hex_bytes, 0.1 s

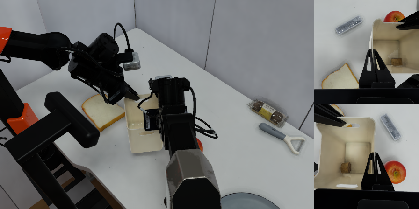R 13 646 540, -12 69 72, 99 2 15, 2. L -57 633 593, 69 72 8, 15 -3 -99, 2. Camera 813, 0 75 67, 100 0 0

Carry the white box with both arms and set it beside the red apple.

7827E57AA7FA808809FFF7D38918127FC80080DFFF
